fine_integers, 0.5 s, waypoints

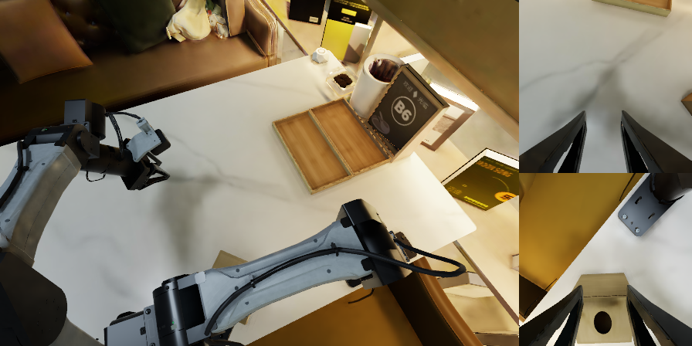R 16 118 121, -9 9 -99, 74 67 -1, 54. L 379 114 143, 9 -55 -83, -97 -22 4, 44. Camera -10 19 710, 44 -19 -88, -39 -92 0
1572,11831,12110,-12197,-27630,-682,5375,37931,11435,14290,20990,-16586,6119,4356

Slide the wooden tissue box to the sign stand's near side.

1572,11835,12120,-12194,-27632,-685,5407,37828,11626,14625,21072,-16671,6159,4438
